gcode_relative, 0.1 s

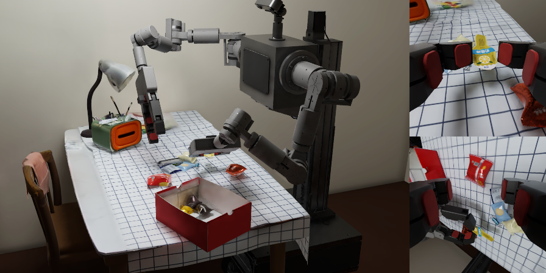R 486 -111 163, -2 59 -81, 2 -81 -59, 106. L 294 -50 85, -13 -87 -48, -98 17 -4, 20. Camera 943 1740 851, -32 -88 -34, -94 34 0

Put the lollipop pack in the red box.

T2 G91 G1 X9.5 Y17.5 Z10.9 A0.5 B0.6 C1.7 S10.5
